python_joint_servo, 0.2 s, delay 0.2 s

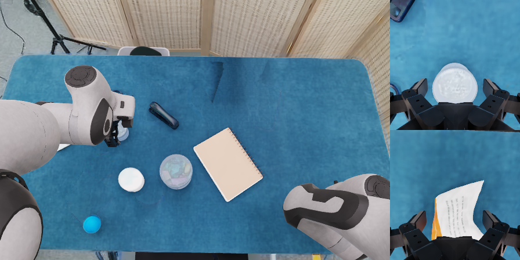R joints -3 6 -18 -167 14 172 97, 294 -389 25, -1 0 -100, -5 100 0, 85. L joints -2 26 -1 -127 1 153 42, 545 227 35, 0 0 -100, -100 -1 0, 85. Camera 212 -27 884, 37 0 -93, 1 -100 1
right.servo_j([-0.051, 0.104, -0.320, -2.923, 0.244, 3.010, 1.697])
right.gripper.move(0.085)
left.servo_j([-0.032, 0.447, -0.011, -2.222, 0.009, 2.665, 0.728])
left.gripper.move(0.085)

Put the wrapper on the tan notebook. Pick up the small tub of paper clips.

right.servo_j([-0.116, 0.152, -0.229, -2.909, 0.353, 3.046, 1.614])
right.gripper.move(0.081)
left.servo_j([-0.032, 0.468, -0.011, -2.216, 0.010, 2.681, 0.727])
left.gripper.move(0.081)
